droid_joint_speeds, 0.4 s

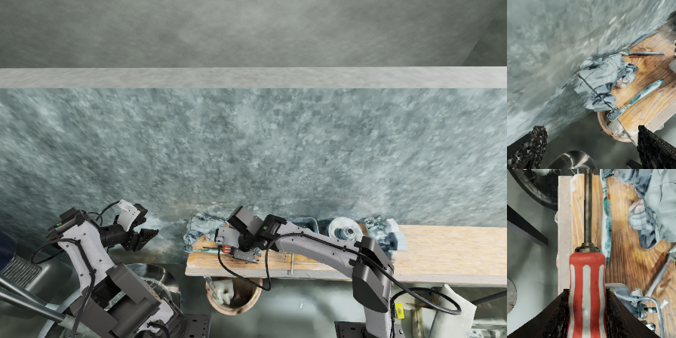R joints 61 113 95 -41 -9 -26, 215 139 134, 10 51 -86, 100 -4 9, 27. L joints 52 80 73 -80 48 86, 243 418 226, 61 -44 -67, -58 -81 0, 71. Camera -88 40 869, 68 5 -73, 4 -100 -2

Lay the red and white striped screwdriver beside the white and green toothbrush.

[0.15, 0.86, 1.15, -0.31, 0.02, 0.03, 1.00, 0.00, 0.00, 0.00, 0.00, 0.00, 0.00, 0.23]
